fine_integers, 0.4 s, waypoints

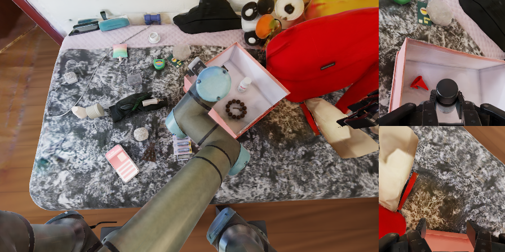R 437 -495 291, -1 -3 -100, -67 74 -2, 61. L 636 -123 161, 53 -15 -83, 52 -72 47, 30. Camera 304 -16 713, 26 -2 -97, -3 -100 2
43698,-49517,29111,11225,-29114,426,6112,63627,-12339,16107,25438,9521,6636,3024

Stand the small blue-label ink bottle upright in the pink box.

43695,-49515,29204,11144,-29176,386,6183,70546,-17854,6222,29276,4646,11610,0
